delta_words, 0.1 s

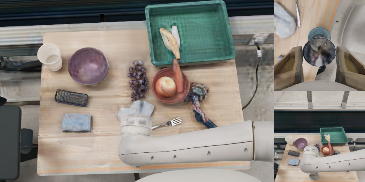R -4 1139 168, 0 100 0, 30 0 -95, 74. Camera 1322, 0 95 31, 100 0 0

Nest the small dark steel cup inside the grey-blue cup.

R left 1 down 30 tipaway 0 close 30
